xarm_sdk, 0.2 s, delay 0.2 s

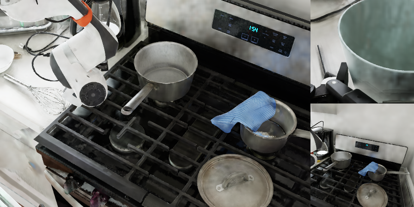R 511 58 67, 51 74 -45, 83 -56 1, 87. Camera -151 -819 1008, 52 45 -73, 65 -76 0
arm.set_servo_cartesian([511.5, 58.2, 66.7, 179.2, -63.2, 56.4])
arm.set_gripper_position(845)

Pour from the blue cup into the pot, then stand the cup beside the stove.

arm.set_servo_cartesian([476.3, 11.9, 96.9, 179.2, -63.0, 56.9])
arm.set_gripper_position(850)
